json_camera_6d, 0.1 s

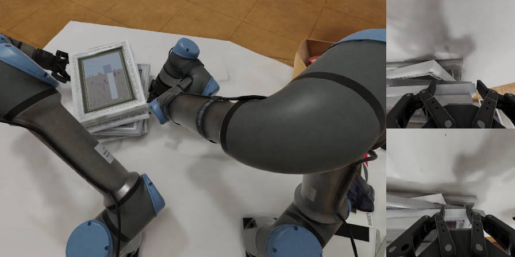R -176 -91 779, -52 49 70, 29 87 -40, 50. L -525 -259 873, 71 21 67, -12 -90 41, 88. Camera 754, 0 -42 -91
{"right": {"position": [-0.176, -0.091, 0.779], "rotation": [0.805, 0.003, 0.594, 0.291, 0.870, -0.399], "gripper": 0.050}, "left": {"position": [-0.525, -0.259, 0.873], "rotation": [-0.694, 0.377, 0.614, -0.125, -0.902, 0.413], "gripper": 0.088}}

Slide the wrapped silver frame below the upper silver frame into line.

{"right": {"position": [-0.180, -0.087, 0.779], "rotation": [0.809, 0.015, 0.587, 0.274, 0.874, -0.401], "gripper": 0.050}, "left": {"position": [-0.520, -0.259, 0.870], "rotation": [-0.696, 0.374, 0.614, -0.123, -0.903, 0.411], "gripper": 0.087}}
